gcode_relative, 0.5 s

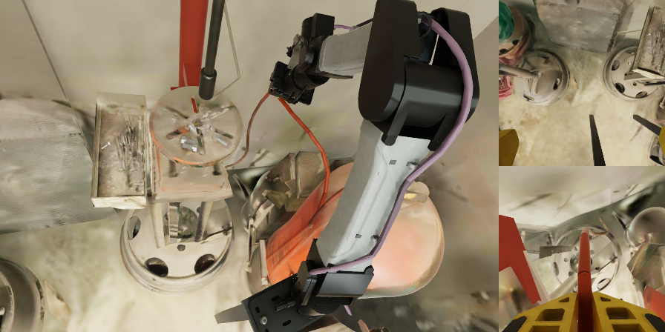R 429 -412 -16, 44 -7 -89, -53 -82 -20, 9. L 280 278 316, 47 2 -88, 2 -100 -1, 94. Camera 48 -12 567, 33 -36 -87, -42 -88 21

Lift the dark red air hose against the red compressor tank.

T1 G91 G1 X0.4 Y-0.1 Z-0.2 A-0.3 B0.1 C0.3 S0.0
